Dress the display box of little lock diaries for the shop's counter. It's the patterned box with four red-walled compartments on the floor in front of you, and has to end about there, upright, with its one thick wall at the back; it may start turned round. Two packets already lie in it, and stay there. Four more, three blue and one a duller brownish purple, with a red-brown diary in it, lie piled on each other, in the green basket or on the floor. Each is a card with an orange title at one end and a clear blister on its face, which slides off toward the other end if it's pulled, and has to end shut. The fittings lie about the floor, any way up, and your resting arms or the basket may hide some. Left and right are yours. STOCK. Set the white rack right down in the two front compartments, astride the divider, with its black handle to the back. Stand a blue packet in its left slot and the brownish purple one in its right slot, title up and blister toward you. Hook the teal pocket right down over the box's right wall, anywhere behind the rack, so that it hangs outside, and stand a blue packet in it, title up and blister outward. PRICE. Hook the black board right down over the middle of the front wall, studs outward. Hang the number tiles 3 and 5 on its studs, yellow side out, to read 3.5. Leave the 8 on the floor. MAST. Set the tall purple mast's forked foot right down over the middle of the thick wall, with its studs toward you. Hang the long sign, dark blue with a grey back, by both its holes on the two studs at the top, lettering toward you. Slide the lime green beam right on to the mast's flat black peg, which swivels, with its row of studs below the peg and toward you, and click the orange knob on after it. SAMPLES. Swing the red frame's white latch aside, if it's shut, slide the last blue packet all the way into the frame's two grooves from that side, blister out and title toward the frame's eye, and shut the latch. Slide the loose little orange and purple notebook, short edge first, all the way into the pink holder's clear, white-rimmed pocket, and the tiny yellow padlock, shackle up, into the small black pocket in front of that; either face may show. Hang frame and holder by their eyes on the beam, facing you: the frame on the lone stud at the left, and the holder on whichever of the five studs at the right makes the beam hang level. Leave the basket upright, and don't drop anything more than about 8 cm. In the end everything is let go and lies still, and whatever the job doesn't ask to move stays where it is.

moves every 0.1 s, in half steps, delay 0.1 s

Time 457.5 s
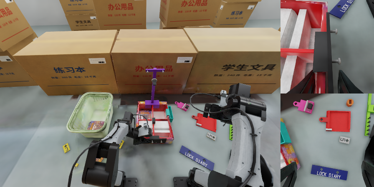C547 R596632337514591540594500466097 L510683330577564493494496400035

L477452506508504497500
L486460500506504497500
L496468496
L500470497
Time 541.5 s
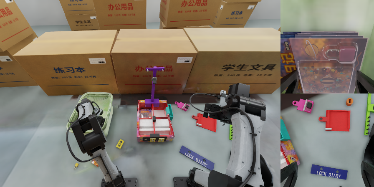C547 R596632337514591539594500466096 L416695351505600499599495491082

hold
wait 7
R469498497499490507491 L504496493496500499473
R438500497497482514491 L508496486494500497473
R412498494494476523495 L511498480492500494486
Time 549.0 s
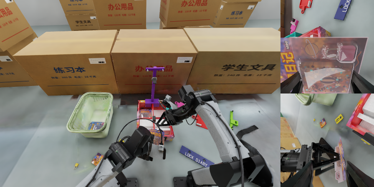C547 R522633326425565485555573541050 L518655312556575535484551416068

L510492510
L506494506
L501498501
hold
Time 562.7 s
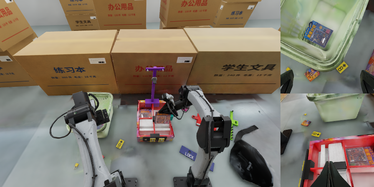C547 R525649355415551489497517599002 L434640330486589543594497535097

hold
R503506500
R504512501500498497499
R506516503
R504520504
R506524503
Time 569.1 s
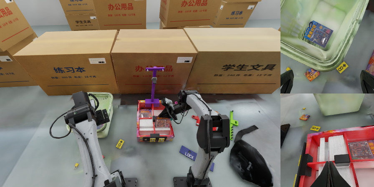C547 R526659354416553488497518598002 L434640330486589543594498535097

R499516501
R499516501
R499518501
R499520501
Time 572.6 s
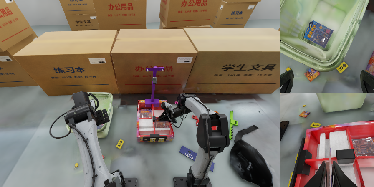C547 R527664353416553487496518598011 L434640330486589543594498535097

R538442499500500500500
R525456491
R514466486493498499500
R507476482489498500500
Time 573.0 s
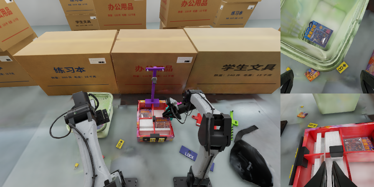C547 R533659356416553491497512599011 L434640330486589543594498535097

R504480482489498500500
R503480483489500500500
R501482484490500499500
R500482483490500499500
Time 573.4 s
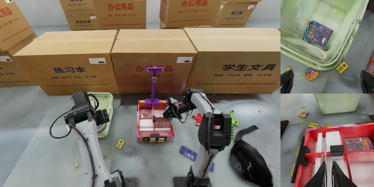C547 R533658356416553490496513599011 L434640330486589543594498535097

R500482483490500499500
R500484486492500500500
R500486489493500501500
R500490492
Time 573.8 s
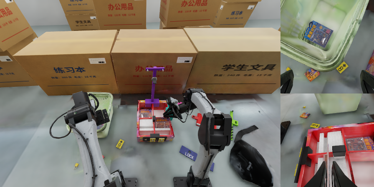C547 R533657354416553488496516599011 L434640330486589543594498535097

R500494494
R500496497
hold
hold
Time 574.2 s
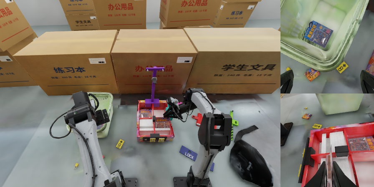C547 R533657354416552487496518598011 L434640330486589543594498535097

hold
R518492493499510490510 L480504520492510503492
R537484486494520483510 L458510540483518506492
R547480482493524479505 L448514550479522507495
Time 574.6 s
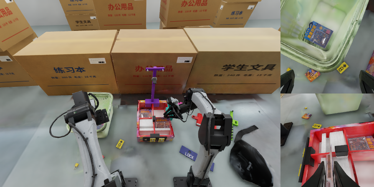C547 R535656353417554489500519598020 L432639333486590542595499532090

R549482479493526476512 L444520551476526510494
R548490480489526475512 L448516547477528511494
R545498480486528475507 L446510548479528513500
R548498483484532476513 L445520550479530513500
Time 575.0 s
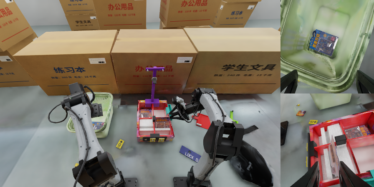C547 R543651350422563499515520597031 L423641345487593535598506520084

R549496482484534476512 L446532548476532513500
R547496487487532479506 L455536540477530511500
R547496487487536479512 L470556527475532506500
R549496487487540479512 L484572516470532501500
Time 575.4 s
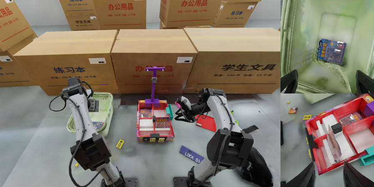C547 R550649348429570507532523592048 L416646354487595529599513505084

R540498491489534483507 L492564506475526500500
R544494493490538482512 L493574501472516494500
R549496493489542480512 L494582497472508489500
R558494493489550480517 L494596492467504484500
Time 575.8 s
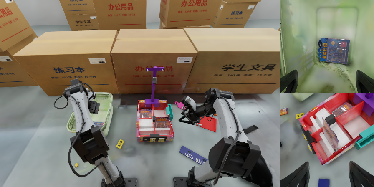C547 R557646345437577515550525583066 L414655357490598520599511494084

R559490491490552479512 L497606486466502483500
R559492494489554480517 L501608476467502482500
R559494494490556482512 L503608469467500482500
R561494498491558483516 L503606466473500484500
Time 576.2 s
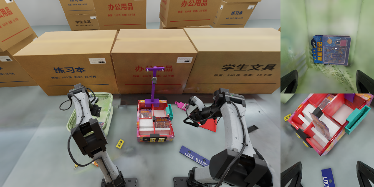C547 R566643342449583524571524566088 L414670356498600506600503492084

R562492500493558482510 L506606463476500487500
R545496506497542486505 L506578469483500492500
R547496507497542486500 L503546480489500494500
R551494508499546484500 L500522489493500496500
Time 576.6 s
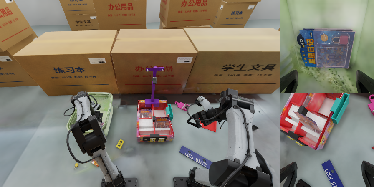C547 R572642340461587530585522547097 L414681353502600499600498492084

R559488506500554483500 L501518487493500496500
R564482504501558482500 L504518484490500496500
R565480506503560480500 L504518482490500496500
R568478508503562480500 L504516482490500496500
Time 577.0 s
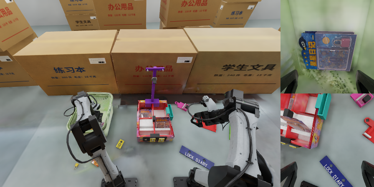C547 R579641337474590534595518524097 L414682354501600500600499492084

R569476510506562477500 L506514483492500494500
R569472513508560477500 L506508489493500496500
R557474514510546482500 L504504493
R551470517510544482500 L504500496
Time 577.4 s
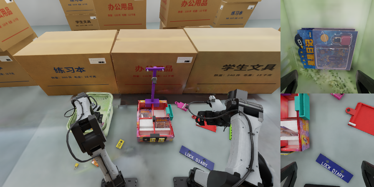C547 R586639335490593536599511498097 L414684352503600497600497492084

R548470517510540482500
R545470517511538480500
R538476518513530484500
R531474520513526484500
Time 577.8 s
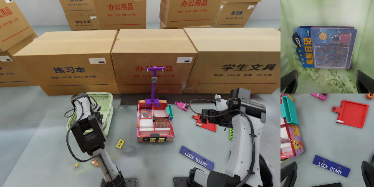C547 R591637334501594535598506482097 L414684351504600496600496492084

R528470525514524486500
R527464527516526484500
R524470527516520487500
R523476525514518489500
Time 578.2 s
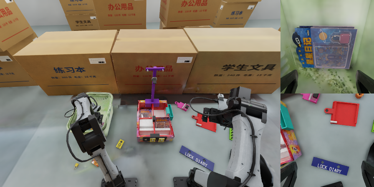C547 R593635334507593536596504473097 L414684351504600496600496492084

R520478525513516490500
R518478527513512490500
R516478527513508490500
R514484525511506491500
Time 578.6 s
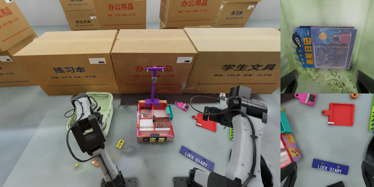C547 R594634333510593536595503468097 L414684351504600496600496492084

R514486525511506491500
R513486527511504491500
R513486527511504491500
R513486524510504493500
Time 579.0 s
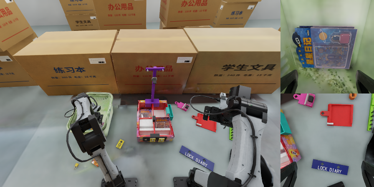C547 R594633334511592537594502467097 L414684351504600496600496492084

R511490520508502494500
R509494514506502497500
R503498508
hold
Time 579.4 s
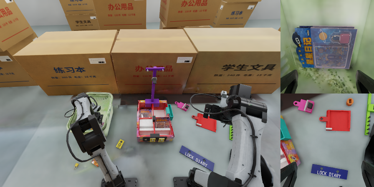C547 R596632336514591540594501466097 L414684351504600496600496492084

hold
hold
hold
L503520506506502500500
L506538508508504500500
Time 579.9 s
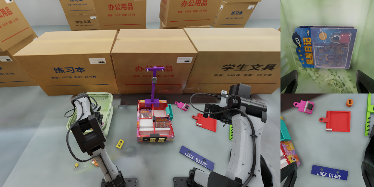C547 R596632337514591540594501466097 L414684351503600496600496492084

L507544507508504500500
L507538507508504500500
L504526510510502501500
L507522507508502500500
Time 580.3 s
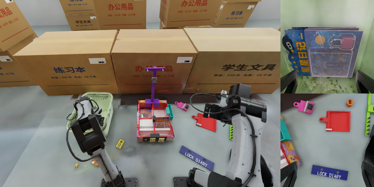C547 R596632337514591540594501466097 L415692351503600496600496491084

L510520504507502499500
L508516506507502499500
L508514506507502499500
L510514504506502497500
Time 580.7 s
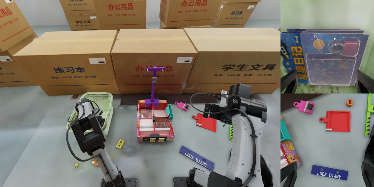C547 R596632337514591540594501466097 L415695351503600497600497491084

L510516501
L510512501
L510510501
L510506501
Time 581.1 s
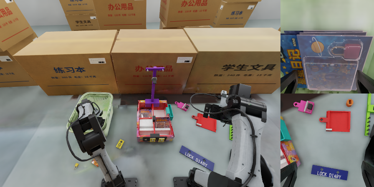C547 R596632337514591540594501466097 L415697351503600498600497491084

L510504501
L510504501
L511502500
L508500500
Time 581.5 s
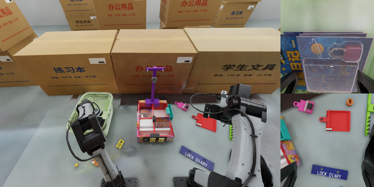C547 R596632337514591540594501466097 L415697351504600498600496491084

L507498501
L504496501
L504496501
L503496500
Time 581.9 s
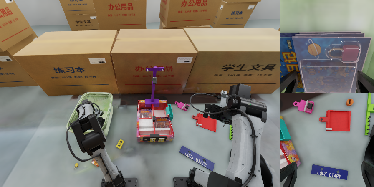C547 R596632336514591540594501466097 L416698351505600499599495491084

L501496501
L500496500
hold
hold
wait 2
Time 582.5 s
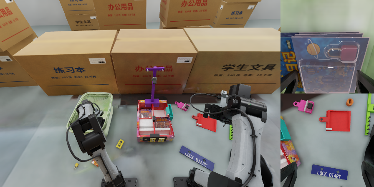C547 R596632336514591540594501466097 L416697351505600499599495490084

hold
hold
R472488503506484503495 L506500489494500497471
R443476506511468508495 L511500477489500494471
R421466506517456511489 L511470480490500496485
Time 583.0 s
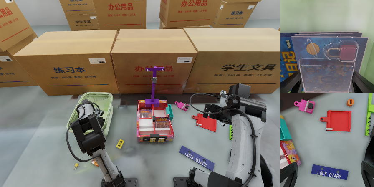C547 R593631337511590541595502470093 L417697350505600498599494490068

R409458503521450513492 L507440484492500497489
R405456502524446516489 L504414499497500500489
R404456503524446516492 L500398511504500504490
R405460504524446516489 L499398516507500507490
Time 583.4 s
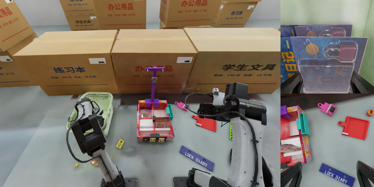C547 R580626339494586551599510495079 L417688350506600497599494490067

R407460506524446516492 L499404516507498507490
R434468504518460513500 L499436510504498504490
R436466504521462513492 L496438507507496507490
R429464506524458513493 L496430507513496510490
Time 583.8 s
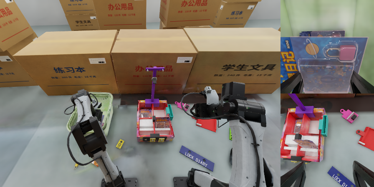C547 R569622340478581554597516516068 L417676354503600503599498488067

R419460507525452514489 L492412514523496514490
R415456509528448514492 L489396520531496520490
R439464507525462511500 L490422516524494516490
R441466509524464513493 L486426520525494517490
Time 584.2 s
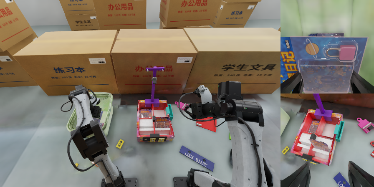C547 R558618340461575553590519539057 L417662355496599515599506488067

R439468510524462513493 L482428524528494520490
R443472509520466511500 L480438525527494518490
R439472510521462513500 L486434528534500525490
R434472513523458514500 L493438530537506531490
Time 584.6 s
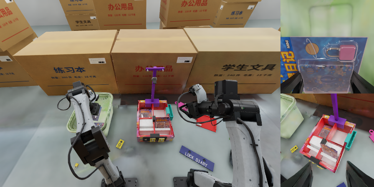C547 R550615341450569552582520553051 L417653357490596526598513489067

R421468514524452516500 L504448527540514537490
R417468516525448517500 L509452528541520538490
R415466514527448518500 L511454531541524541490
R417464513530448518500 L511452534540524542490
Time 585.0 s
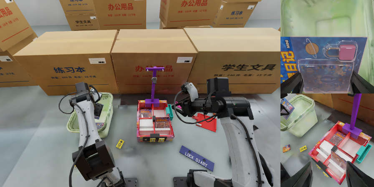C547 R538613343435562543567520572051 L423647356481589542594529482067

R415462511530448518500 L517454534540526542490
R415464511528448517500 L520452534538526544490
R415468514525450517500 L523452531537528542490
R415472514525450517500 L526448531537528542490
